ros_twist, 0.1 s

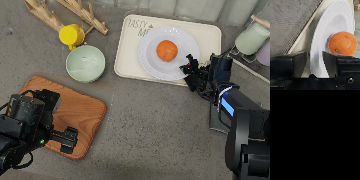R 594 -167 26, 53 49 -69, 51 46 73, 31. L 305 184 214, 38 -8 -92, 21 98 0, 86. Camera 182 -38 862, 36 4 -93, 11 -99 0

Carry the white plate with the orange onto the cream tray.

right_twist: {linear: {x: -0.050, y: -0.064, z: 0.071}, angular: {x: -0.01, y: -0.02, z: -0.02}}
right_gripper: {position: 0.034}
left_twist: {linear: {x: 0.000, y: 0.000, z: 0.000}, angular: {x: 0.00, y: 0.00, z: 0.00}}
left_gripper: {position: 0.086}
